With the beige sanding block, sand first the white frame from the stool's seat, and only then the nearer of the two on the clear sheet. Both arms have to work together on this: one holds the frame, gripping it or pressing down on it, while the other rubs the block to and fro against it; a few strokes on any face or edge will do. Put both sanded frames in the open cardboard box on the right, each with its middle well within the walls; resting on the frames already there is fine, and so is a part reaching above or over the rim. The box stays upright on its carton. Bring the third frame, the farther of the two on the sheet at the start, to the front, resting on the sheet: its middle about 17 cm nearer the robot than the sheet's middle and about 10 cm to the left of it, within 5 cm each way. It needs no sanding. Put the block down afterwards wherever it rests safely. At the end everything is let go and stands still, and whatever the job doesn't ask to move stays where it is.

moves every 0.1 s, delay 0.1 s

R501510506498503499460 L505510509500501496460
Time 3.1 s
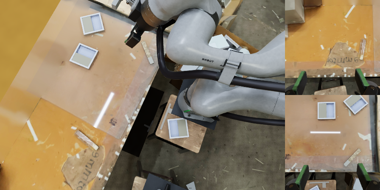C577 R485657348458589516539502592091e617611279 L421654196455587519537499593091e566611153

R503520511496505497460 L511520518500501493460
R506537521493510495460 L521537533500503487460
R508549530491513494468 L530549546500503482460
R509558536490516493478 L538557555500503478465
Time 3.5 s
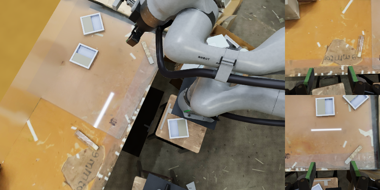C577 R486663350461591514543505590064e614608279 L424661200461590520539497592062e563609152

R510562538490517492487 L543561558500503476475
R510564537490518491500 L547562558499503475486
R511564537490518491500 L549562557498502474500
R512564536491519491500 L551561556498501475500
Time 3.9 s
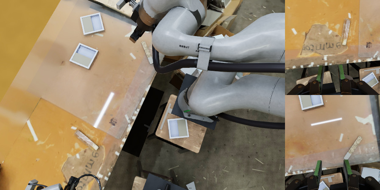C577 R489679358469595510555510583046e605600282 L433677215480595522541488590032e555602150

R513565535491519491500 L552560555497501475500
R514565533492519491500 L554560553497500477500
R515566532493520491500 L555560552496500478500
R515565532493520491500 L558560549496499480500
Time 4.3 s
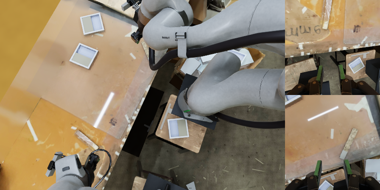C577 R493698367480598505570511570046e589589290 L449695231506598521540478589032e540592153

R515565531494521490500 L560560546495498481500
R513563529495520491500 L563559541495497483500
R510561527496520491500 L566558537494496484500
R507555522497518492500 L569557531494496486500
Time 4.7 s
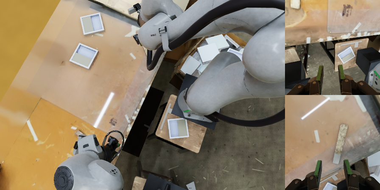C577 R499719374491600502585507553046e569584304 L470715246528594518534473590032e521585165

R504549519497516493500 L572557526493495488500
R500537515498513494500 L574556519493494490500
R497528512499510496500 L575556514492493492500
R495516509500507498500 L576556508491493494500
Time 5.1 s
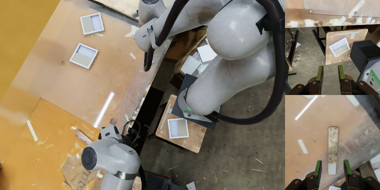C577 R502734377499600499592501540046e554584315 L492731253540591515526473593032e509584180

R494507507501504500500 L576555503491493496500
R494501506501503501500 L575556499491492497500
R494498505 L575557496490492498500
R494497504 L567560495489492497500
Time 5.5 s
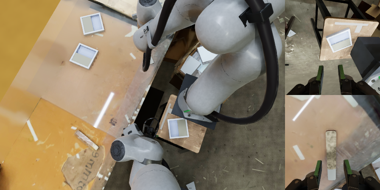C577 R502737378501600499593499537046e549586319 L515747253544589510516481597032e505588198

R495497503 L561564496489491496500
R496498503 L545572502489490495500
R498499502 L533579507490489494500
L521580511492490493500
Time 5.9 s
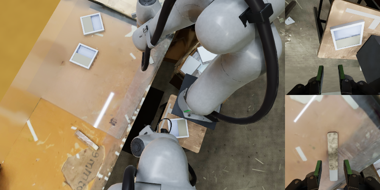C577 R501737379500600500593500536046e549586319 L533763251548588505505491599032e501599220

L513579513493490493500
L509569512495492494500
L510558511497493495500
L512541510499495496500
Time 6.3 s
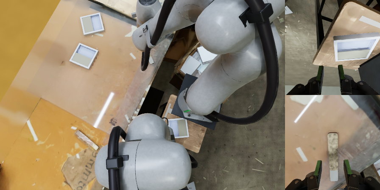C577 R500736379500600500594500535046e549586319 L537783253554584503495500600032e494618239

L512528509500496496500
L509516508501498497500
L505507508
L503503507
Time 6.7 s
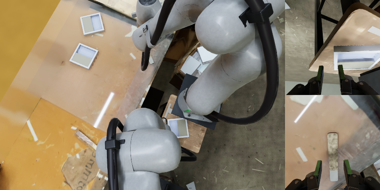C577 R500736379500600500594500535046e549586319 L540792254557582503491502600032e492629245

L502500506
L501500505
L501500504
L501500503
